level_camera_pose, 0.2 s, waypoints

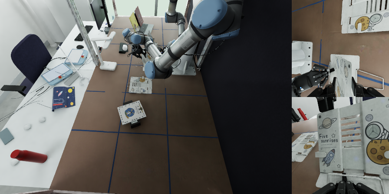R 99 990 1104, -69 64 -34, -22 26 94, 0. L -27 861 1061, 47 88 2, -88 47 -4, 41. Camera 1008, 0 84 55, 100 0 0
R525748526431564466478526594000 L493715515547588502412547496041

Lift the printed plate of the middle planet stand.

L508707516547588502412547497040
